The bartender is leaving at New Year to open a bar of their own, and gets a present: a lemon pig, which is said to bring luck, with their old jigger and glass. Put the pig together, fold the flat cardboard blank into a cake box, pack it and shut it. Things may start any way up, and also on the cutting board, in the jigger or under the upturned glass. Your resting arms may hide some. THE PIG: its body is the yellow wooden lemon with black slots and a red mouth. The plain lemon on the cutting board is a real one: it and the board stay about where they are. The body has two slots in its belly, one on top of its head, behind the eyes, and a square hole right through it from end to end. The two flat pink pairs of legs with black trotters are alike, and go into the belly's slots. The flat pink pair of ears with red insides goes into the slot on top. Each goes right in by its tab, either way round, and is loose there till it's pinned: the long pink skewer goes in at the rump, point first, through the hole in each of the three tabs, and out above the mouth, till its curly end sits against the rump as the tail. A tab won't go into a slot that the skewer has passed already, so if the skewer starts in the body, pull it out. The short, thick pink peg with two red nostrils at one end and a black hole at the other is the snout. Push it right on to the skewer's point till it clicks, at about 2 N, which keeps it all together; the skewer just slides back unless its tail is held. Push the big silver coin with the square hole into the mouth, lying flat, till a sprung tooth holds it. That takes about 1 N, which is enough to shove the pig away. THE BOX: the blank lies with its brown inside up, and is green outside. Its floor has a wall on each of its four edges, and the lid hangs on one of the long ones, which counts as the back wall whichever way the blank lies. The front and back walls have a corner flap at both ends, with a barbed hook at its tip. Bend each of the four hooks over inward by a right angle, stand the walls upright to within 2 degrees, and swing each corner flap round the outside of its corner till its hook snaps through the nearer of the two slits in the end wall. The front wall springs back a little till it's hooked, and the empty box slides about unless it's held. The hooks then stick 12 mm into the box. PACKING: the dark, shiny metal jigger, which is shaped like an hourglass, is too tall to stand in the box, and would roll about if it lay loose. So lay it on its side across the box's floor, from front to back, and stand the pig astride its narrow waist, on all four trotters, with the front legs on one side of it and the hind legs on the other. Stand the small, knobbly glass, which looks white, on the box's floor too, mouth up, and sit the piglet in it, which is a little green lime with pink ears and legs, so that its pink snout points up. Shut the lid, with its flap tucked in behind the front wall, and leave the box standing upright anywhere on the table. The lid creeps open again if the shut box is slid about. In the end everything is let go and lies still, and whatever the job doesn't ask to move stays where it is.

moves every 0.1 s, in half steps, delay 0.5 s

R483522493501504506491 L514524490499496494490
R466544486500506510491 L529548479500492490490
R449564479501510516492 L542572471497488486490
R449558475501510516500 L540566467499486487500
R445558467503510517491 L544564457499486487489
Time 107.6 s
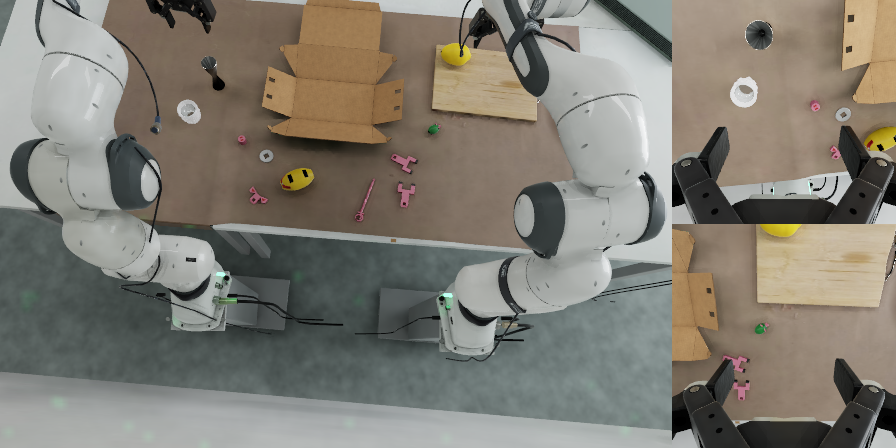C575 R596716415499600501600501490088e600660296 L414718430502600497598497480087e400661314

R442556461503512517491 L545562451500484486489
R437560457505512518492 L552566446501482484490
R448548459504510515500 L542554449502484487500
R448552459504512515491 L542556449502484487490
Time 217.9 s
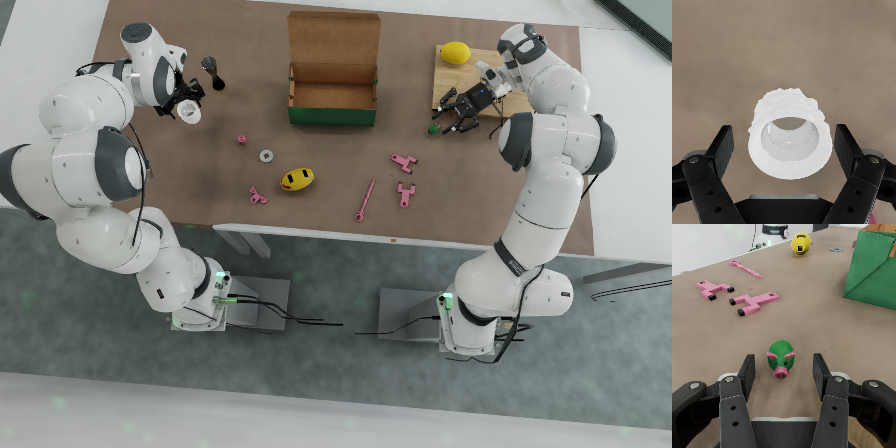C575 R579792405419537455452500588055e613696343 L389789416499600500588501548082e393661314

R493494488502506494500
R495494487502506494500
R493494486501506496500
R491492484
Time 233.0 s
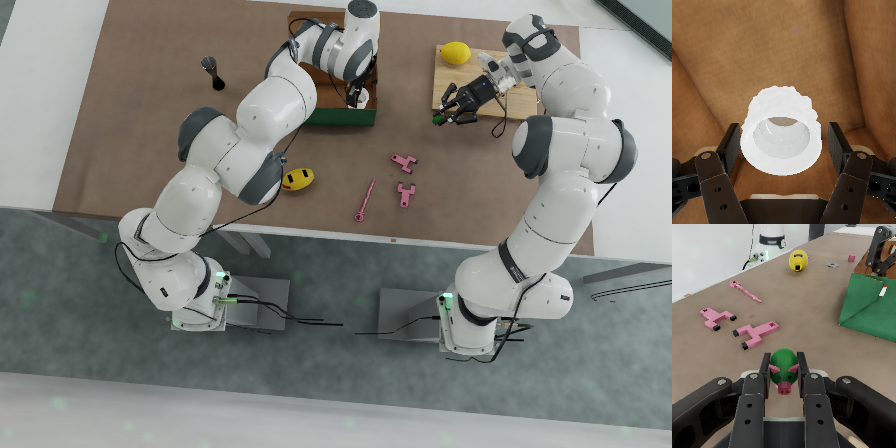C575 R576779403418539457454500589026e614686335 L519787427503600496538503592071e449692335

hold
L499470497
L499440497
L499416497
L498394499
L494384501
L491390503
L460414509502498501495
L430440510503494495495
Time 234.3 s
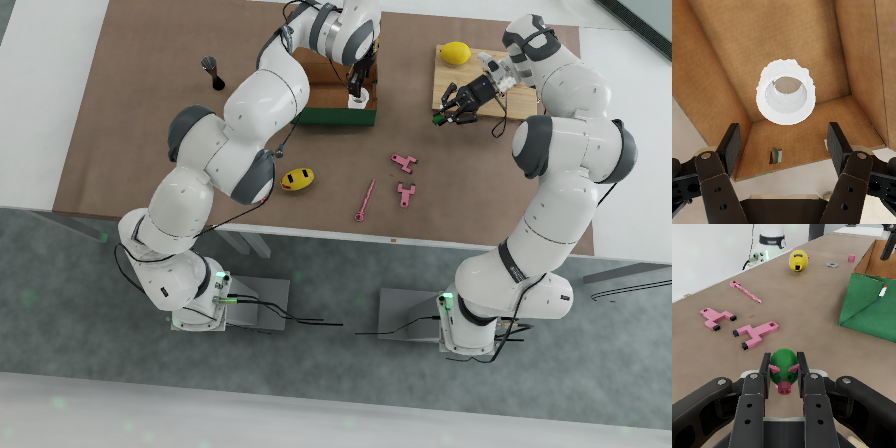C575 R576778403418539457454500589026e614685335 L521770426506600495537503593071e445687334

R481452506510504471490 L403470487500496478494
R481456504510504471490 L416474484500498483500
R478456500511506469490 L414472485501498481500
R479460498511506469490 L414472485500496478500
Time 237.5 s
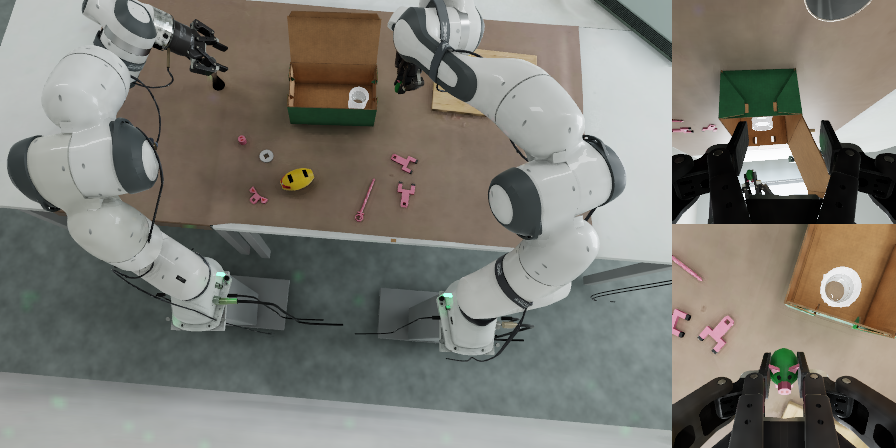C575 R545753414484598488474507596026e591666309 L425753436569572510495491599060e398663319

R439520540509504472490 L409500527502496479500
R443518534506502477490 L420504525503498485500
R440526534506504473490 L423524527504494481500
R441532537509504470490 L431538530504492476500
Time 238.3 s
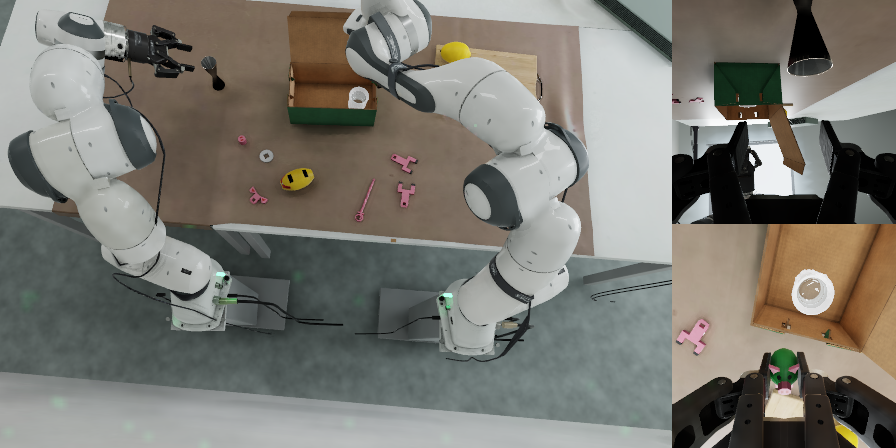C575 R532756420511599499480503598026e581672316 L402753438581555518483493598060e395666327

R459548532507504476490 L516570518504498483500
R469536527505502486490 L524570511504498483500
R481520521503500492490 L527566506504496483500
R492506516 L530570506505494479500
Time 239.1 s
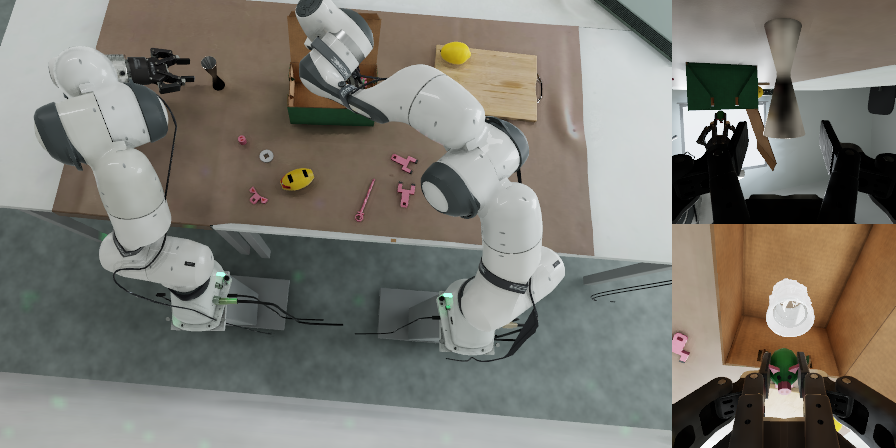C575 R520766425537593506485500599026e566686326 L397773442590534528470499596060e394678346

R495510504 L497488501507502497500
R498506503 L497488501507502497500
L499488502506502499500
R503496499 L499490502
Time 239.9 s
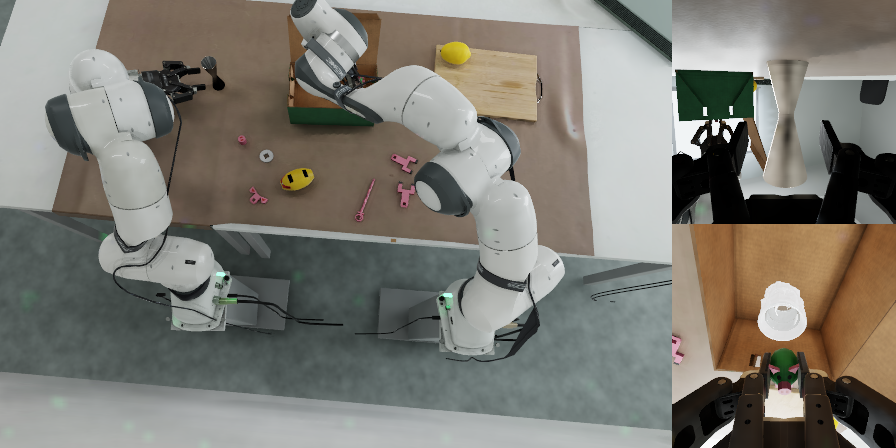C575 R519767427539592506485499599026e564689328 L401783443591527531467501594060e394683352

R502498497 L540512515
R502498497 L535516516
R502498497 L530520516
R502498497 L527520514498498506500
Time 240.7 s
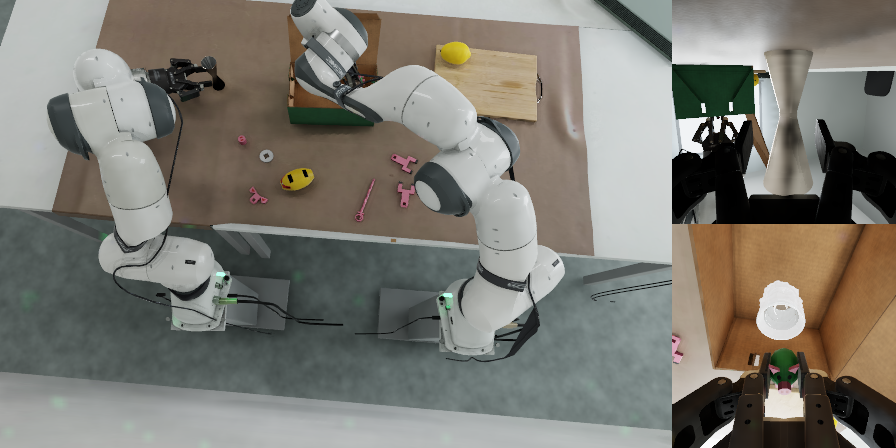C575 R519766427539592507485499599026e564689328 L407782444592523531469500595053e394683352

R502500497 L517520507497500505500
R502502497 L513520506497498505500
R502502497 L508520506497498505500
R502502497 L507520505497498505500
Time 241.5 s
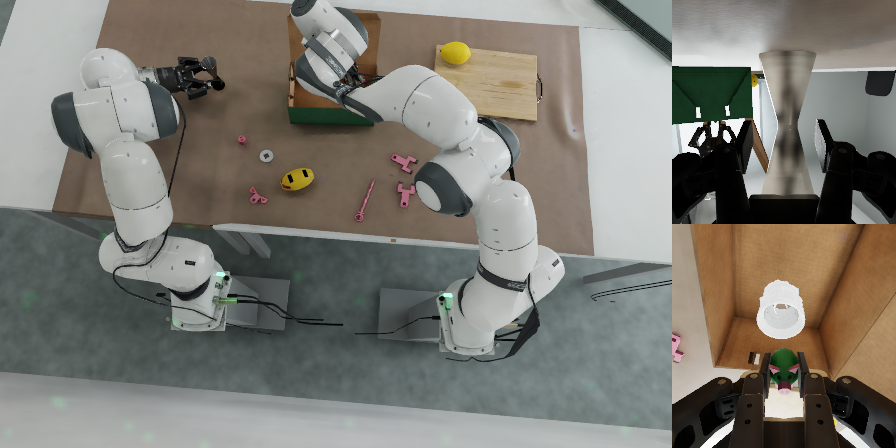C575 R519766427539592507485499599026e564689328 L412782446592523531469499595053e396684353

L501508498
hold
R496502502 L496498499
R496502502 L496496499
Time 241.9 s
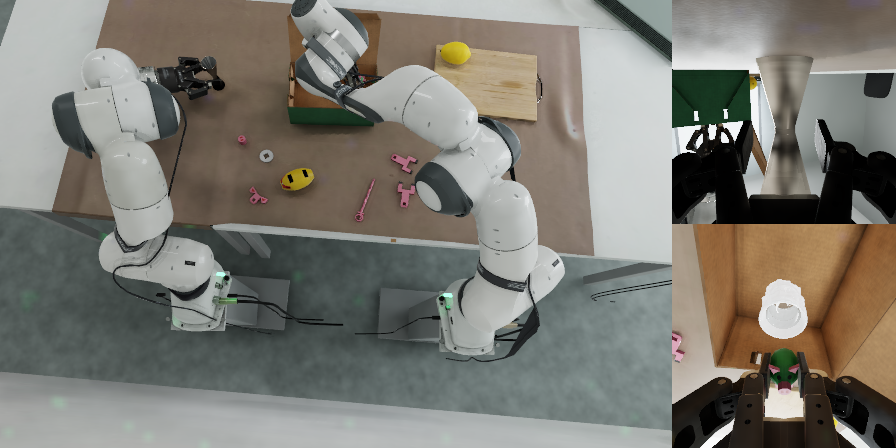C575 R519766427539592506485500599026e564688328 L412784447592524531468499595053e396684353

R496502502 L498496499
R496502502
R496502502 L501496498
R496502502 L501496498
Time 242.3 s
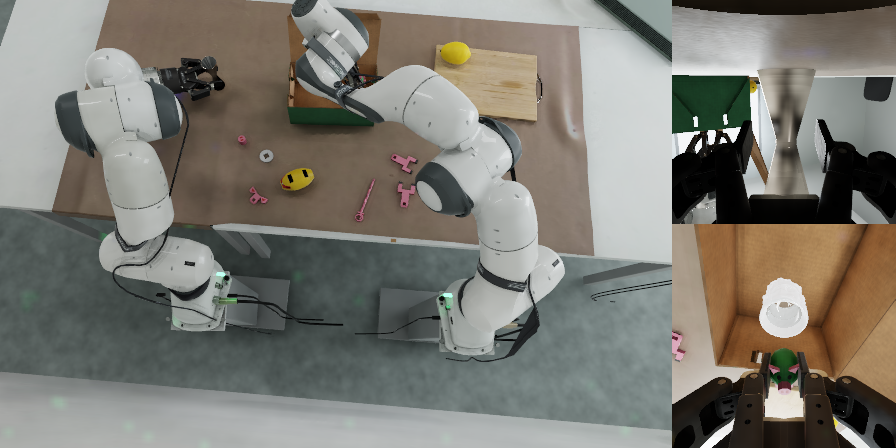C575 R520766427539592506485500599026e564688327 L413785447592526531468499595053e397684353

hold
hold
hold
R498522499
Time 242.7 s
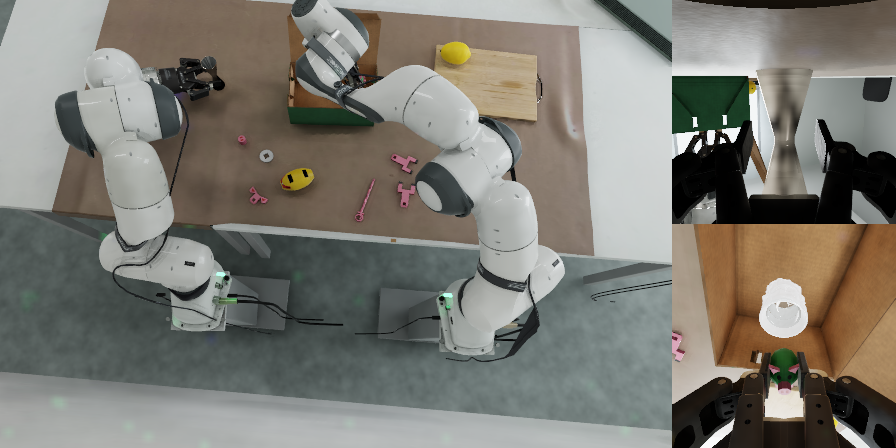C575 R519766427539592506485500599026e564688327 L412785447591526531468500595053e397684353

R501542498503500499490
R501540498
R504544498
R506540499
R506538502505504496490
R505528503505504496490
R505524503505504496490
R505522506505502496490
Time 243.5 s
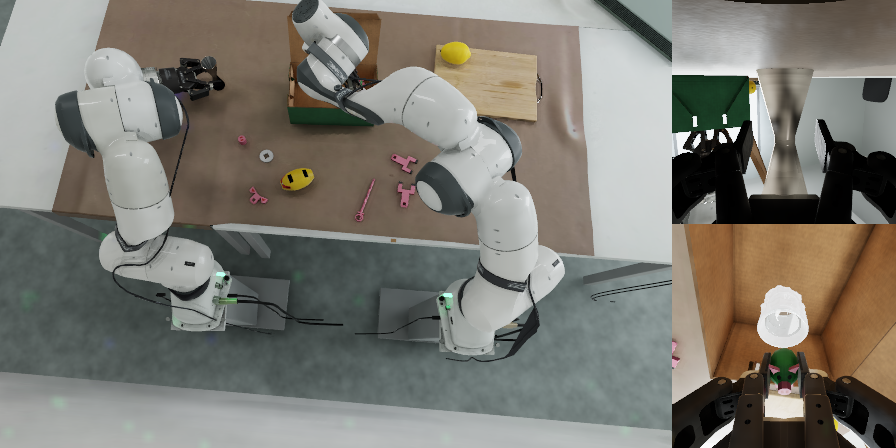C575 R519771427538592507483499599026e564688327 L412785447591526531468500595053e397684353

R506522509508502496490
R506522509508502496490
R508522510506502495490
R509520508506502495490
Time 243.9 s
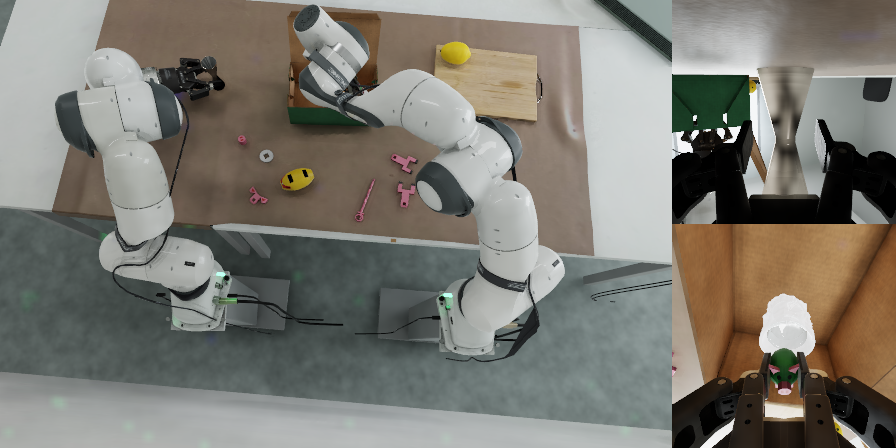C575 R519776426538592507484500599026e564688328 L412785447591526531468500595053e397684353

R508516510506504495490
R507510512506504495490
R507506512506502495490
R505504513506502495490
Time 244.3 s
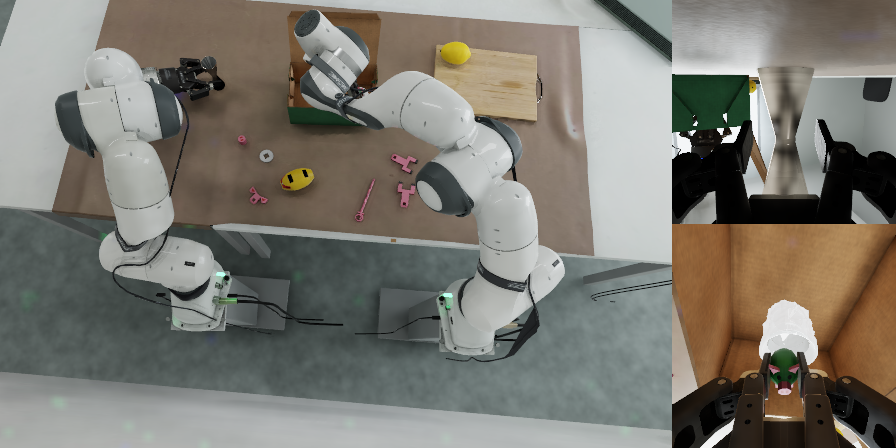C575 R519779425538592507483499599026e564688328 L412785447591526531468500595053e397684353

R505504513506502495490
R505504513506502495490
R502504511505502496490
R500504507
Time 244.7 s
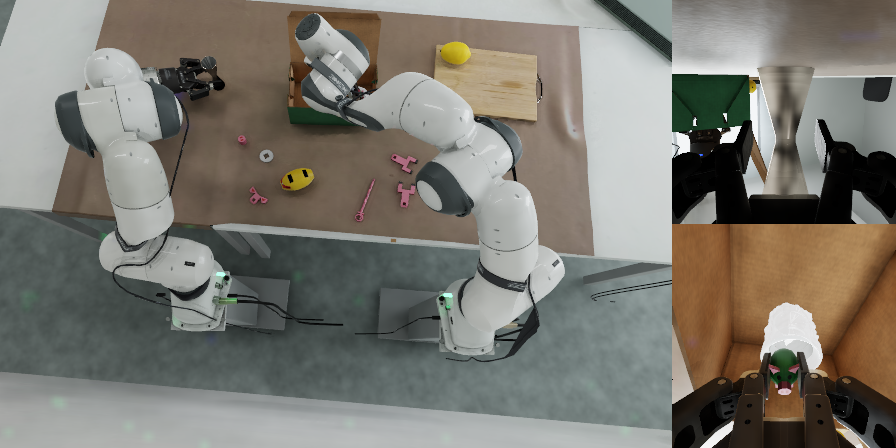C575 R519781425538592507484499599026e564688328 L412785447591526531468500595053e397684353

R497502505
R496498502
R496496502
R496496502
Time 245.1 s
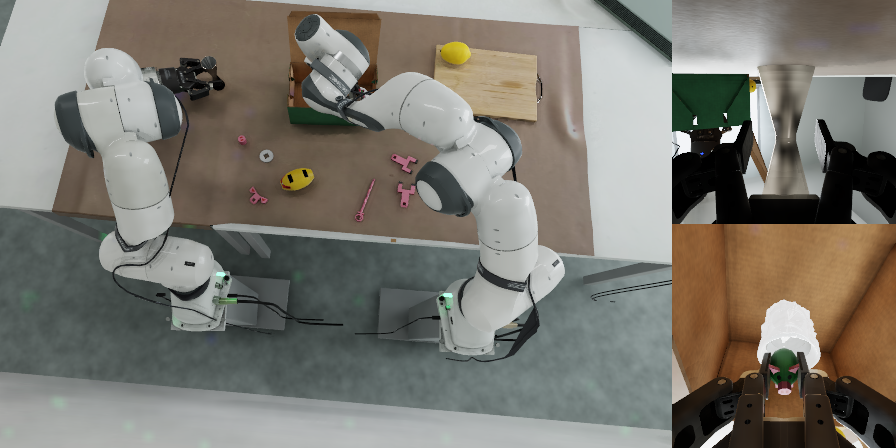C575 R520781426539592508484498599026e564688328 L412785447592525531468500595053e397684353

R498496503
R499496504
hold
hold
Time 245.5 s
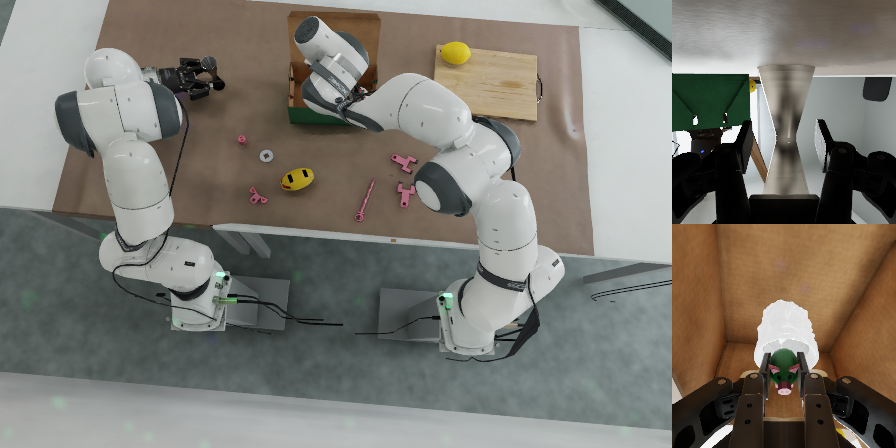C575 R520782426540591509485497599026e564689328 L412785447592525531468500595053e397684353

hold
hold
hold
hold
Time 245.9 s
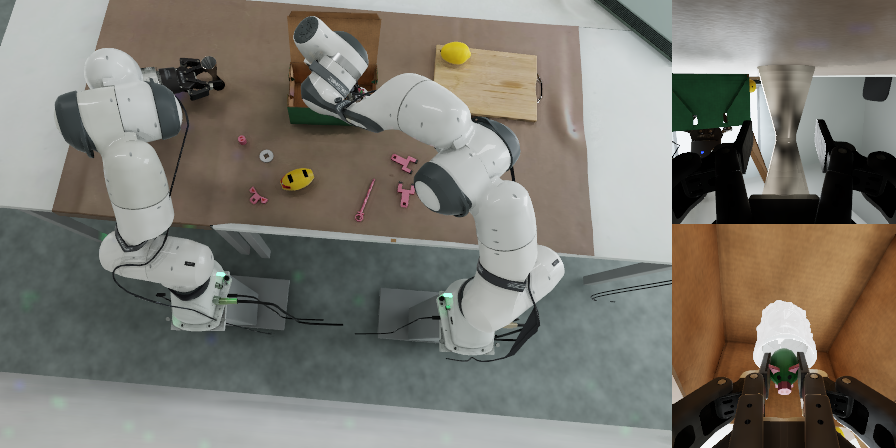C575 R520781427540591510485496599026e564689328 L412785447592525531468500595053e397684353

hold
hold
R502498497
R501500496500500500514 L500502500500502500460
R499500497500500500511 L500502500500502500460
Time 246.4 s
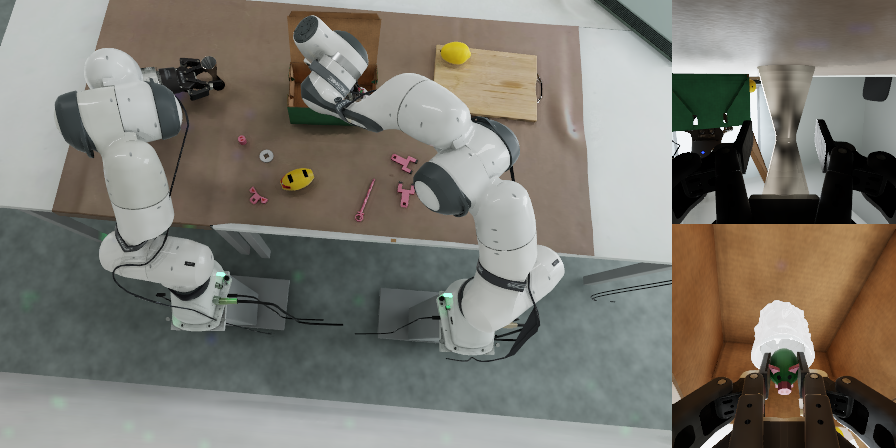C575 R520781427540591510485496599026e564689328 L412785447592525531468500595053e397684353

R499500497500500500511 L500502500500502500460
L500502500500502500463
L500502500500502500478
L500502500500502500480
L500502500500502500480
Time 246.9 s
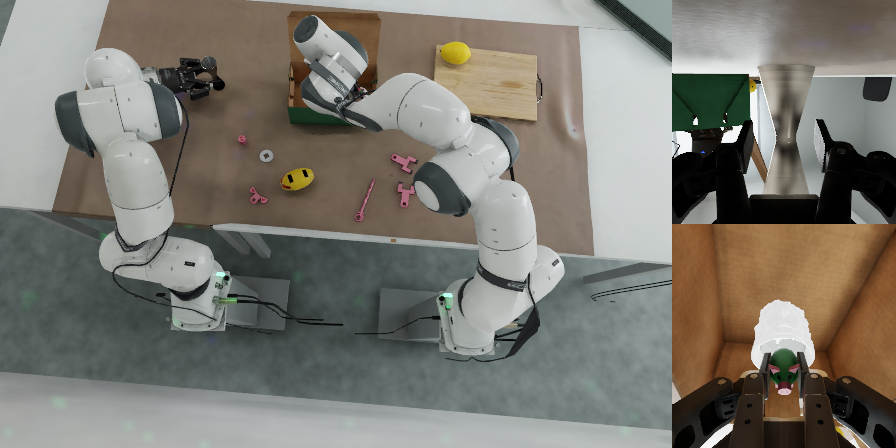C575 R520781427540591510485496599029e564689328 L412785447592525531468500595044e397684353

L500502500500502500480
hold
hold
hold
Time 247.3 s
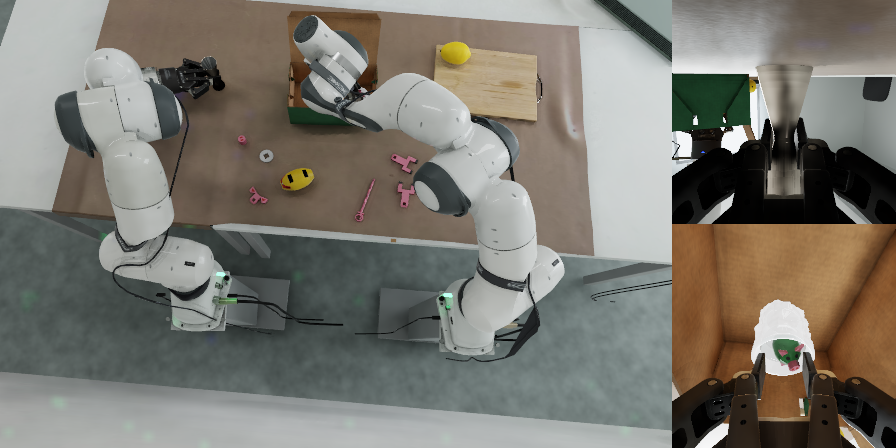C575 R520781427540591510485496599037e564689328 L412785447592525531468500595020e397684353

hold
R501472498 L499472502
R501444498 L499442502
R501418498 L499412502
R499400497 L497390501
R509420487502514504500 L497412498
R517448475504530505500 L498442496
R525474466505544506505 L511452491507506512490
R529490461507552507505 L525448488513516523490
R533494459510554507507 L535432488522524532490
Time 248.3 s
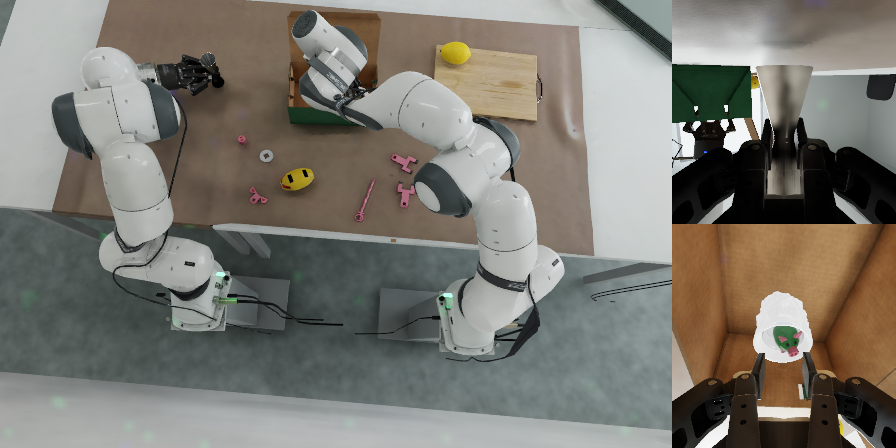C575 R520775427541591510486496599037e564688327 L413779447592525530470500595020e397682351

R534494453510556507500 L541414494528528536490
R535492449510556507500 L545412494530530537490
R536488444509556508500 L546418493530532537490
R536488444509556508500 L550434491531532536490
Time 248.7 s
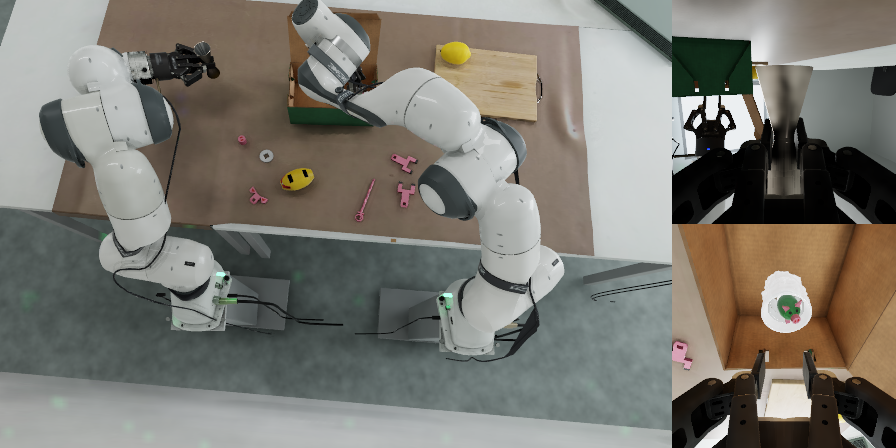C575 R522766425542591507500492600040e565685325 L412769447593526527472498596020e396677345

R537488445509558508500 L556446490531532536490
R538488444509558508507 L563458490532532534490
R536488444510558507507 L568464489532534534490
R536488444510558507509 L576470489532534534490
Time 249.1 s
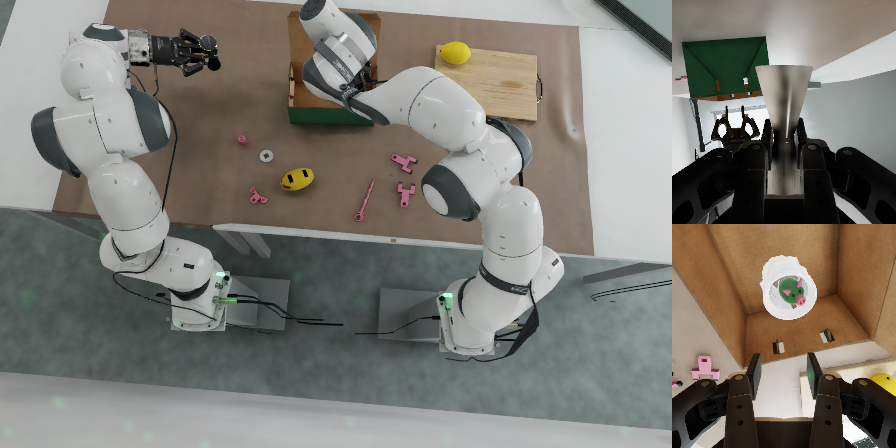C575 R526766421542591501527487595044e567683324 L418758445591539516489485598020e397672339

R534490443512558508500 L581474488532534534490
R534490443510556510500 L585480485532534534490
R534490443510556510500 L588484485533536533490
R532490447512556511505 L589488483533536533490
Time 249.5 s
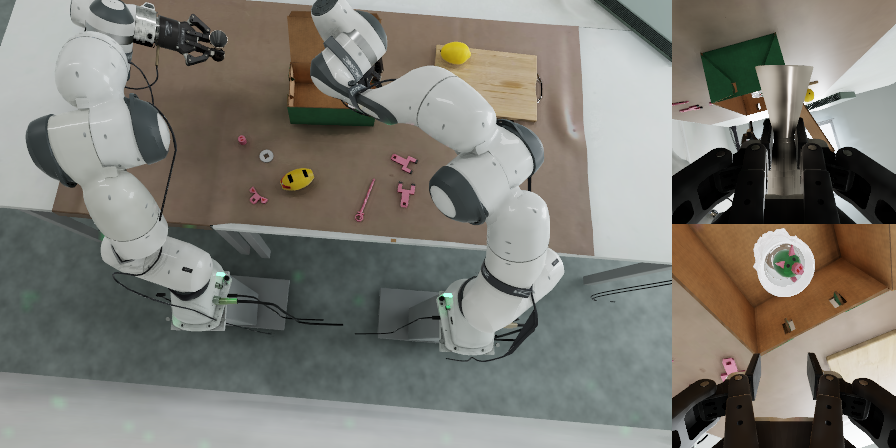C575 R531765415539592495553482583048e570679321 L425750443584553506511472596020e399668332

R531492448512558511505 L589490483532536531490
R529494450514558512507 L590490482532536531490
R528494451514558512500 L592490483532536531490
R528494451514556512500 L592492483533538530490
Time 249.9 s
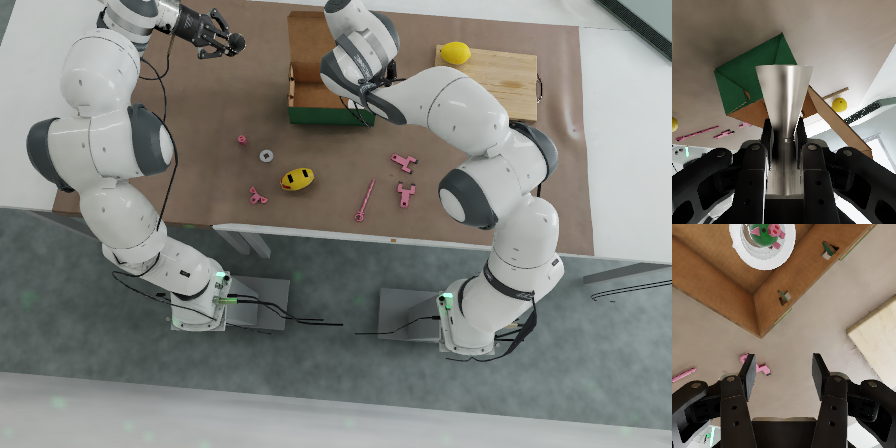C575 R536763410536593489574478564054e573675317 L437747441574568499533464587020e402666328

R528494451514556512500 L593492481533538530490
R528494451514558512500 L590494482530538530490
R528494451515558513500 L590494482530538530490
R528494451515558513507 L587498482530536530490
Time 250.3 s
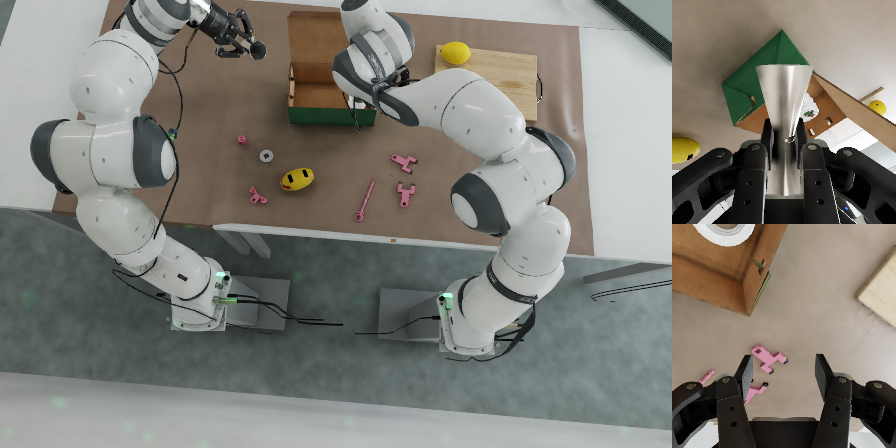C575 R541762404532594485589476539060e577671313 L449747438560580497555462574020e404665324

R528492451515558513507 L586502484529536529490
R529492450515558513509 L583508484529534529490
R528492451515558513500 L582514486527534531490
R528492451515558513500 L580526489527534531490
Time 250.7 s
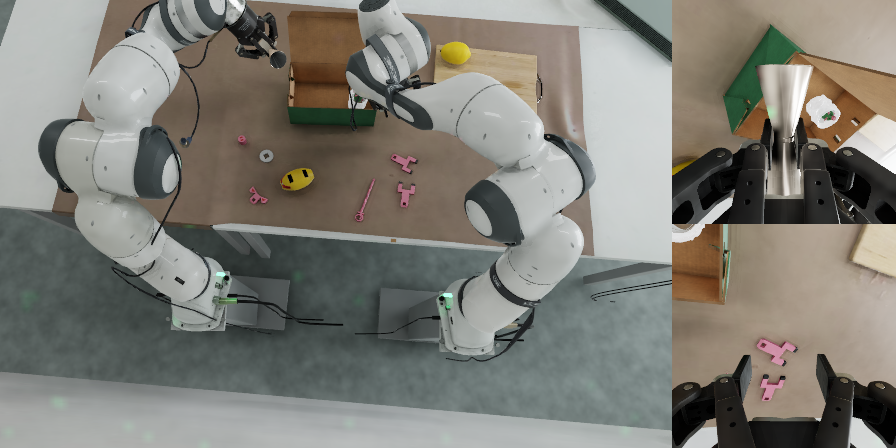C575 R546761399526595483596476512061e582667307 L462748436544590498575464556020e408664322

R528492451514558515500 L578540493527534531490
R530492453514558515500 L571556495527534531490
R529492454515558513500 L567570495527534531490
R529492454515560513507 L561578493527534531490
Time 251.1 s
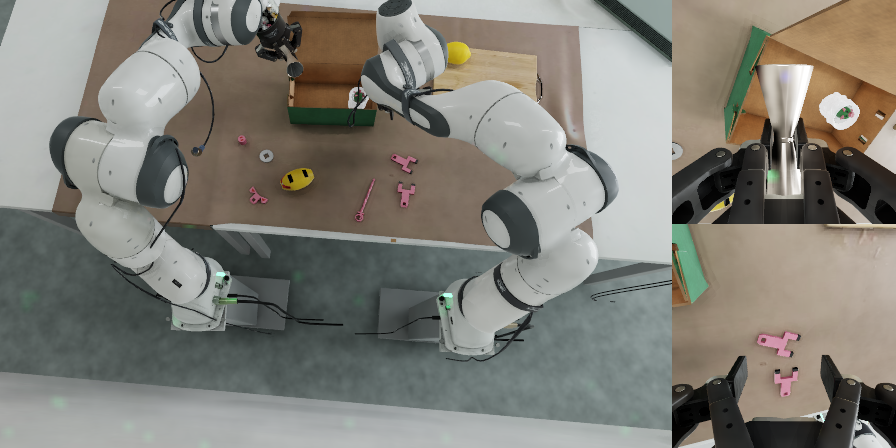C575 R550759393520596483596477483069e587663301 L473749433529596504589472535020e411664320

R526492455515556513507 L556578490524532529490
R518494464513542513506 L545558487518524520490
R518494464513544513500 L531534490510514510490
R520494463514548515500 L518514491508508503490
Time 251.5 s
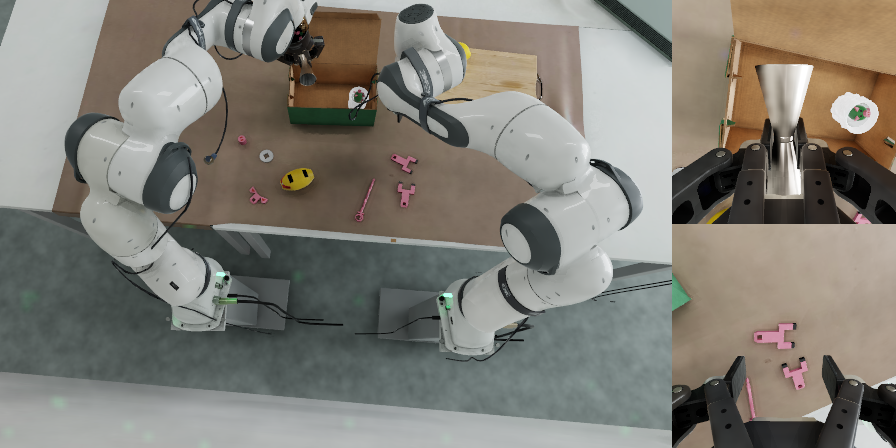C575 R555758388515598485587480456070e593660293 L482754432513598513598485515020e416665321

R515496471511538512500 L509502494506504499490
R516494470512538511505 L510498492
R513492470512536511505 L508500491
R510494471512538511500 L508500491
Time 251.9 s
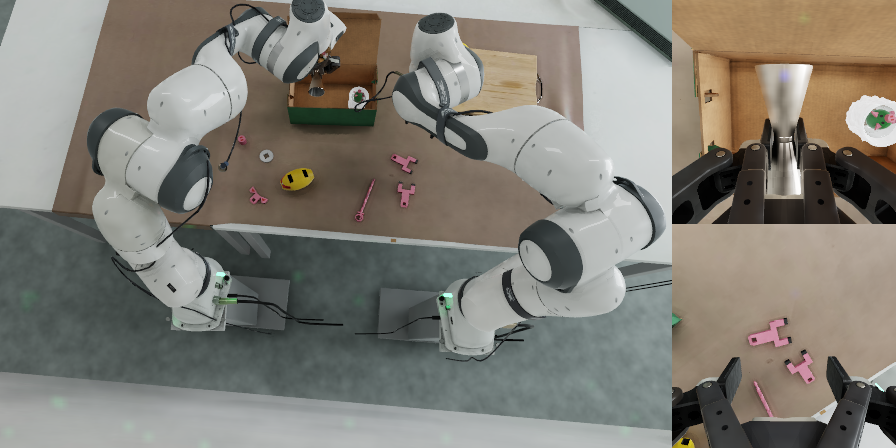C575 R559757383510599488574484435077e599658286 L489765431501597523600500499020e422668323

R506494477510528510500 L508500488
R506494477510524510500 L506500487
R505494479510524510500 L502498489
R506496480510526510500 L497496493
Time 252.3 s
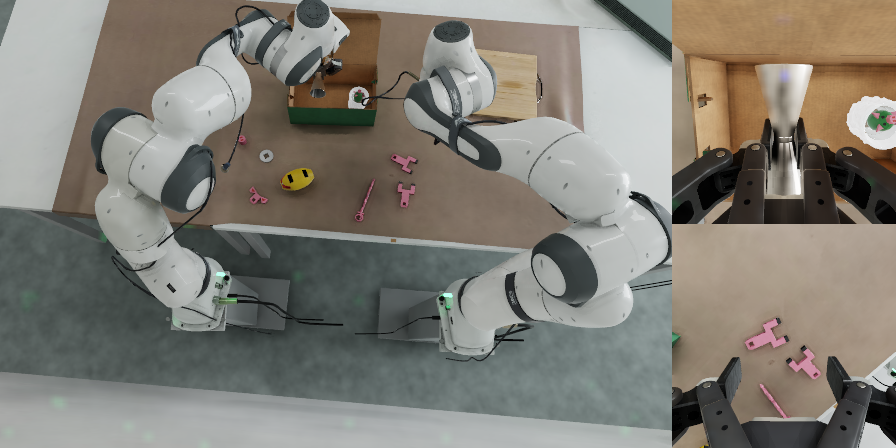C575 R562757380506599490561488421080e603658280 L490766432500597524600501497020e423668323

R507496478510528510500 L494494498
R506494480510526510500 L493494500
R502494482509520511500 L497498501
R499494487508512510500
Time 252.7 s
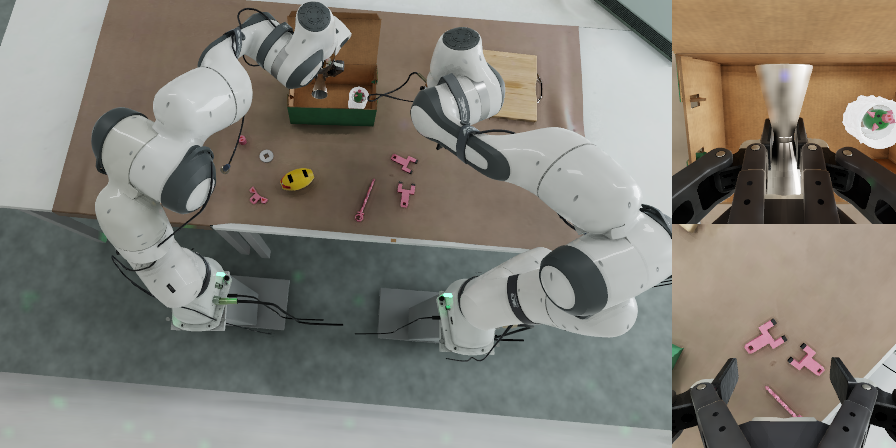C575 R564756377505600492550491414082e605658275 L491767431501597525600500496020e423668323

R497496491508508510500
R495498494506506509500
R493498495506506509500
R493498495504506508500
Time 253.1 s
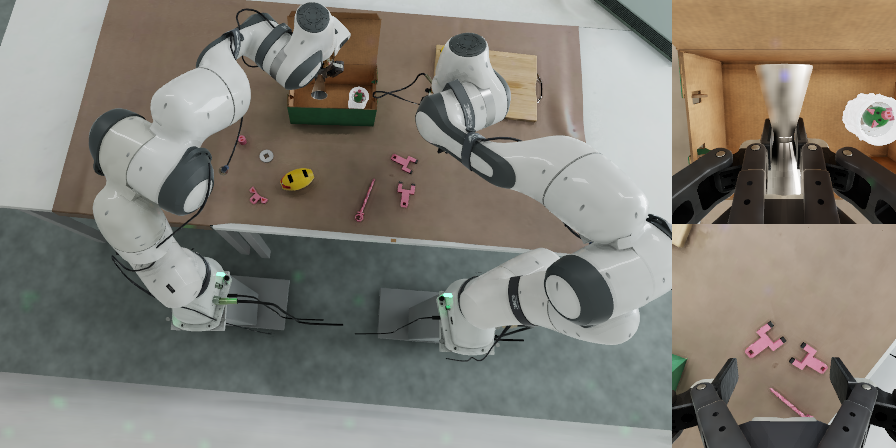C575 R566756375504600494540493409082e606658271 L491766430501597525600500496020e422668322

R496498495505504506500
R499496494504502505500
R501496496
hold
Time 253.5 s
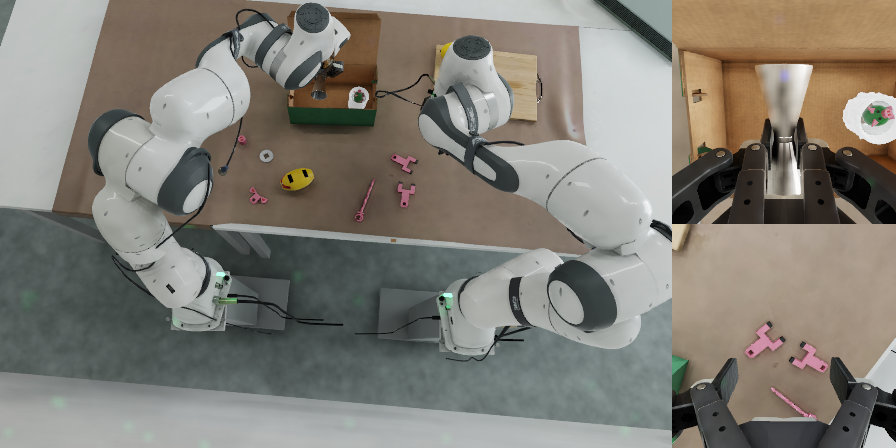C575 R566755375502600495539495408082e607658269 L491766430501597525600500496020e422667322

hold
hold
R498504503
R498504503
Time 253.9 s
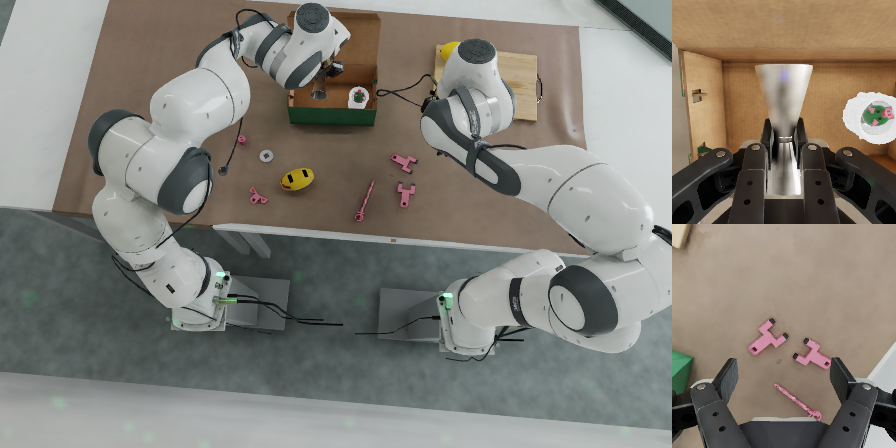C575 R566755374499600497537498407082e608658267 L491766430501597525600500496020e422667322

R498504503
R498502503
R498502503 L501530503
R498502503 L501558503
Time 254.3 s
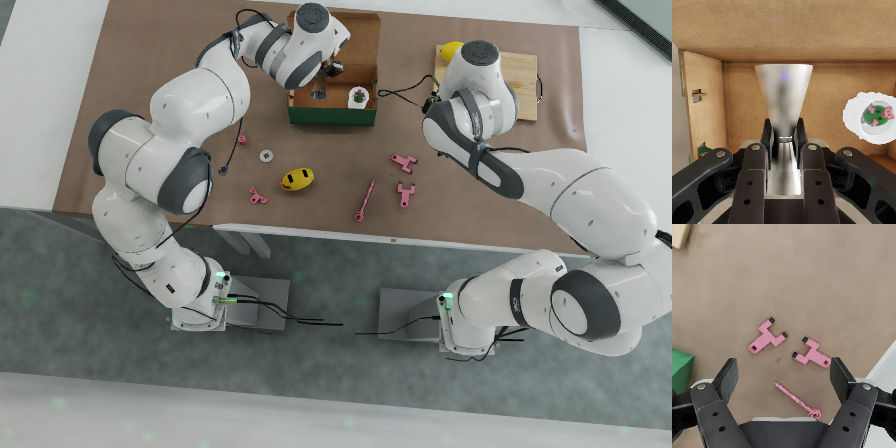C575 R566755373499600498536499407082e608659266 L491766430501597525600500496020e422668322

R498502503 L501584503
R498502503 L502600501
R499502504 L499574502
R499502504 L499564502
R499502504 L498552503
R499500504 L498548503
R499498504 L496536502
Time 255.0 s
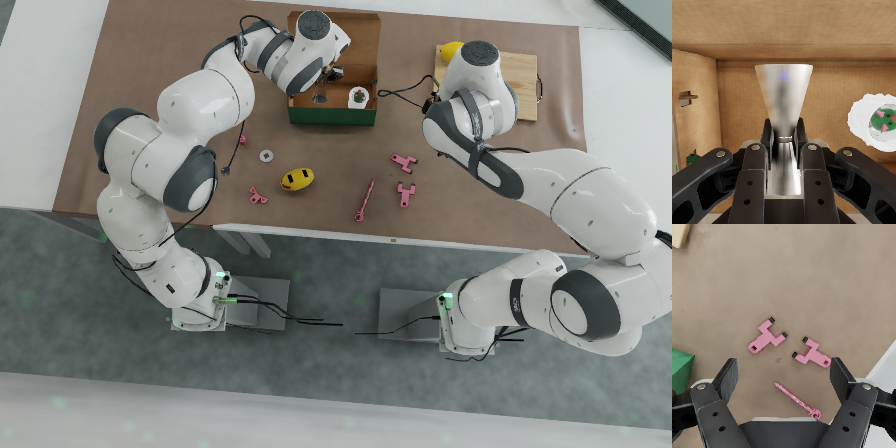C575 R566755373499600498536499407082e608659266 L491773430501597525600500496020e424669323

R501496503 L496534502
R501496503 L496530502
R501496503 L497528501
L496524499
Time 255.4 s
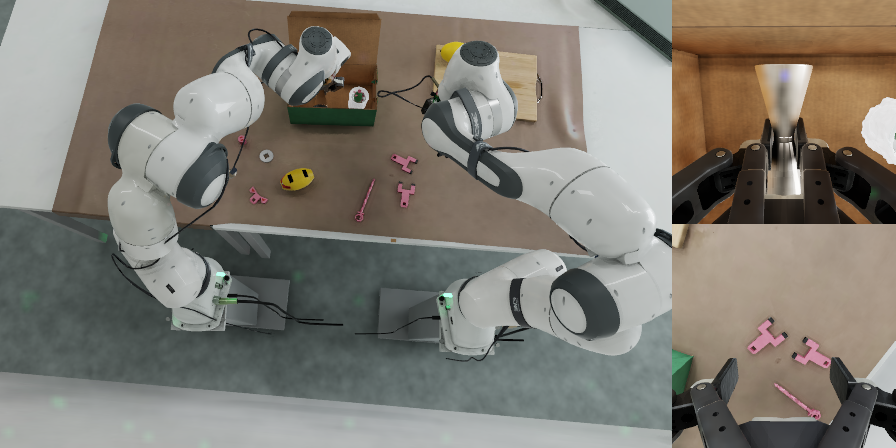C575 R566756374499600498537498407082e608659266 L491784430500597525600501496020e428672326

L496522499
L496520499
L497520501
L497520501
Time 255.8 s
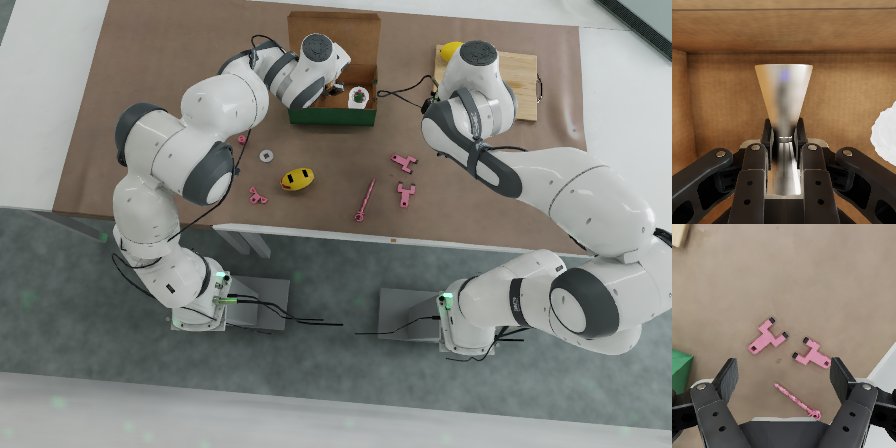C575 R566755374499600498537498407082e608658267 L491789430500597525600501496020e430673328

L497516501
L497510501
L497506501
L497502501
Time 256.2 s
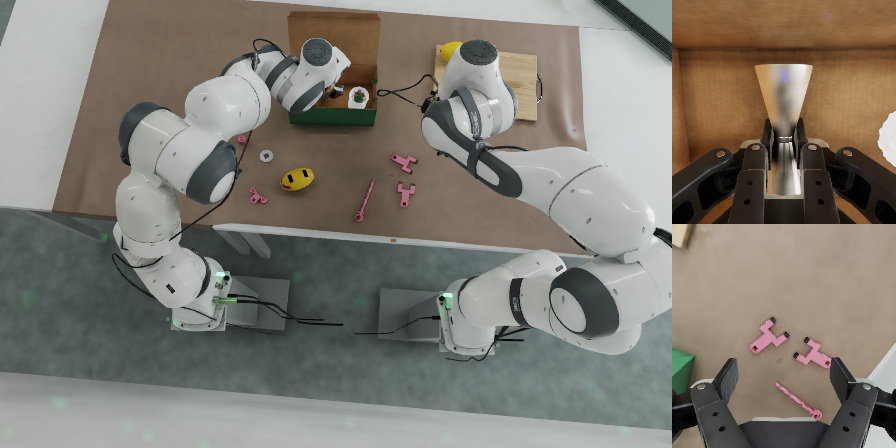C575 R565755374499600498537499407082e608658267 L491792430500597526600501496020e431674329

hold
hold
hold
L501500496
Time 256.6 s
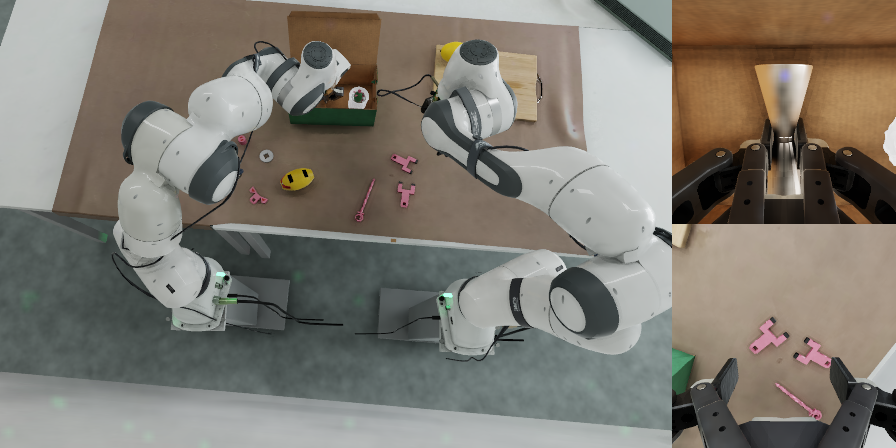C575 R565755374499600498537499407082e608658267 L491794430500597526600501496020e431675329

L503500495
L502500494
L502500494
L501500496
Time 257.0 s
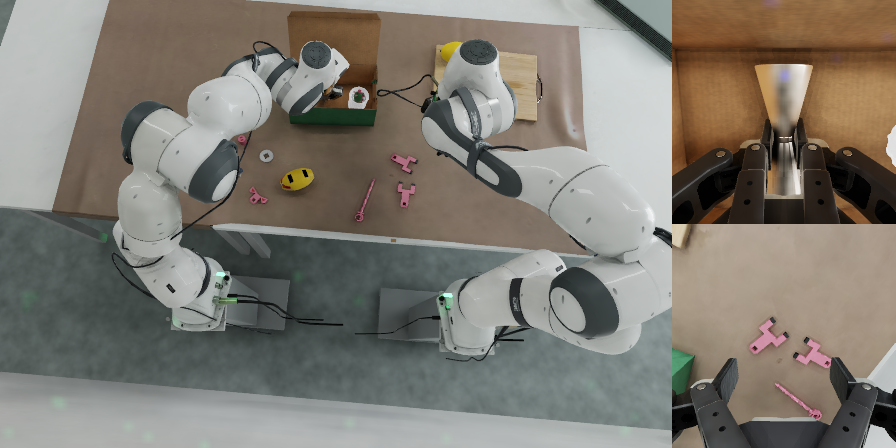C575 R566755374499600498537498407082e608658267 L491795430500597526600501496020e431675330

L501500496
L501500496
L499500497
L499500497498500499520
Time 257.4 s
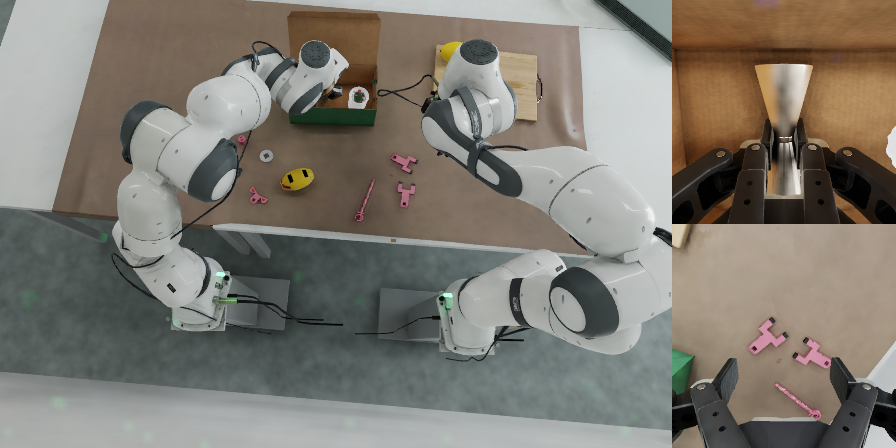C575 R566755374499600498537498407082e608658267 L491795430501597526600500496020e431675330

L499500497498500499520
L499500497498500499520
L499498497500500500512
L499496502
L498494503
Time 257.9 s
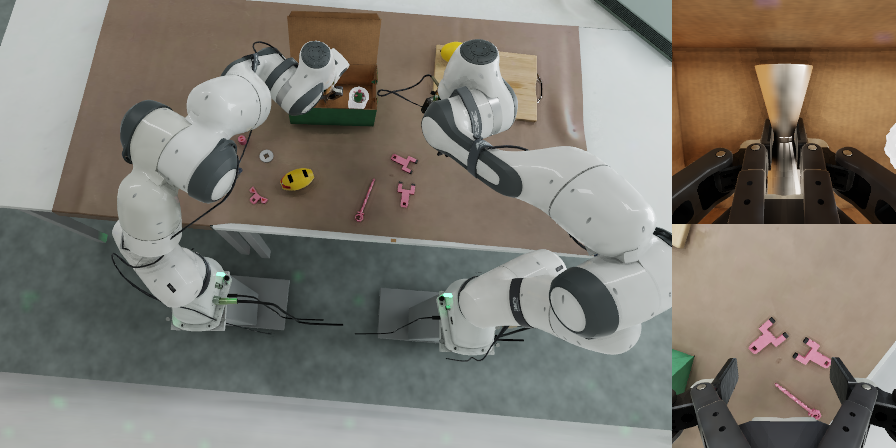C575 R566755374499600498537498407082e608658267 L491795430501597526600500496020e431675330

L498494503
L498494503
L498496503
hold
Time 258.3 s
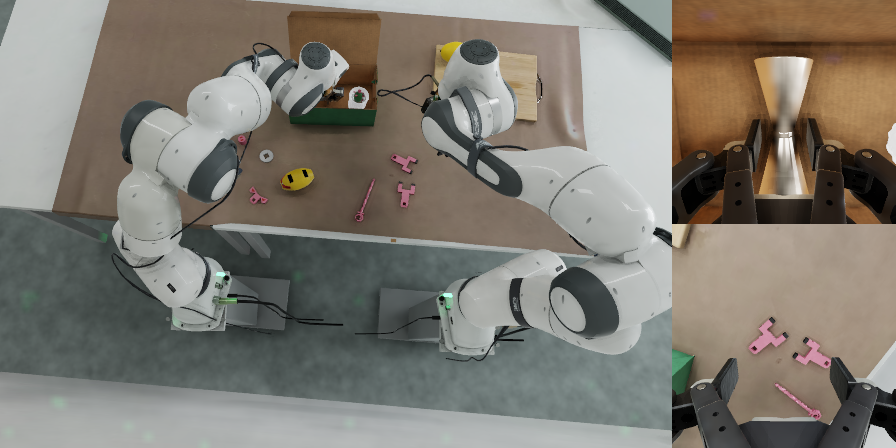C575 R566755374499600497537498407082e608658267 L491795429501597525600500496040e431675330

hold
hold
L496464502
L497428501
